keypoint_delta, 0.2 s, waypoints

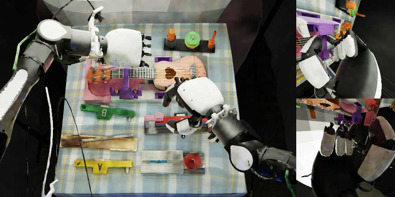R 30 764 241, -87 49 -11, 17 9 -98, 34, tips 41 104 71, 45 48 83, 26 79 3, 39 82 -12, 57 74 -22. L -82 780 395, 3 100 -1, 100 -3 2, 13, tips 24 -92 78, 24 -56 82, 19 -76 14, 35 -76 4, 52 -75 -7. Camera 869, -3 94 34, 100 3 0

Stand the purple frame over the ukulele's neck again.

R500500500501501496500500504t500500500i500500500 L499498502489501503514501503
